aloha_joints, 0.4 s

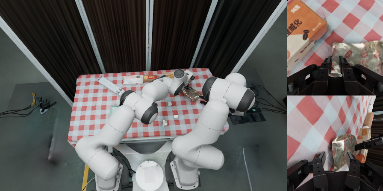R joints -23 32 -21 -129 85 112 70, 463 -460 41, 58 60 -55, 41 37 83, 45. L joints -43 59 -4 -73 -5 158 -36, 585 -354 47, 25 -36 -90, -76 -65 5, 17. Camera -177 15 1236, 51 -1 -86, -4 -100 -1
[-0.750, 1.036, -0.063, -1.277, -0.081, 2.755, -0.633, 0.20, -0.397, 0.562, -0.368, -2.252, 1.479, 1.952, 1.215, 0.53]

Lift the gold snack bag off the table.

[-0.773, 1.043, -0.031, -1.263, -0.079, 2.741, -0.681, 0.05, -0.429, 0.555, -0.343, -2.256, 1.505, 1.951, 1.188, 0.53]
